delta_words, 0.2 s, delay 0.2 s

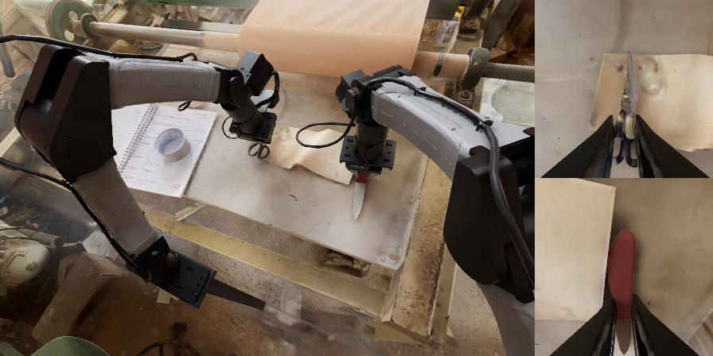R 112 558 317, 0 100 -2, 95 -1 -30, 20. L -119 536 436, 11 97 22, 92 -2 -38, 26. Camera 571, -17 85 50, 98 20 0

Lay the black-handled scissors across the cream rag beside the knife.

R left 5 up 53 tipaway 3 ccw 16 tipleft 2 close 5 L left 48 up 38 away 18 tipaway 2 ccw 14 tipleft 2 close 6
